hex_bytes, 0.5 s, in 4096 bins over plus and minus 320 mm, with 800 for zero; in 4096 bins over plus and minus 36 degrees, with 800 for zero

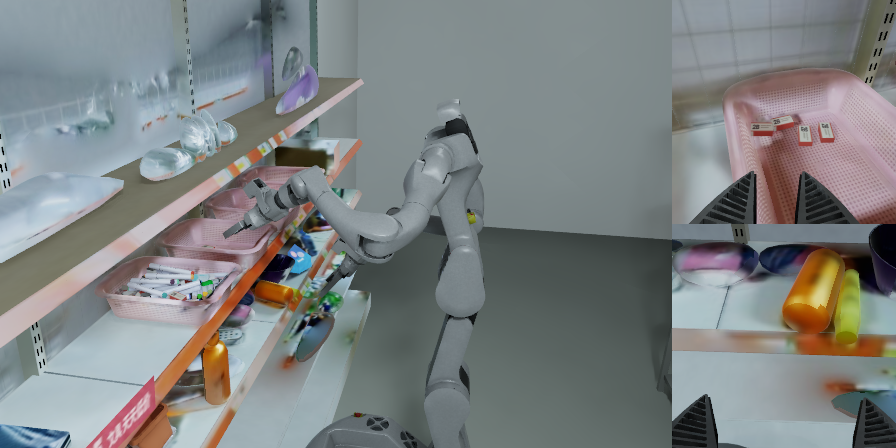R -43 1033 2108, -64 76 13, 19 0 98, 119. L -325 663 1738, -70 57 43, 52 0 85, 35. Base. Camera 803, 0 34 94, 100 0 0

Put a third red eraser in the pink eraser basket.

80080080080080080002078358472B89E7E37A9B59800800800
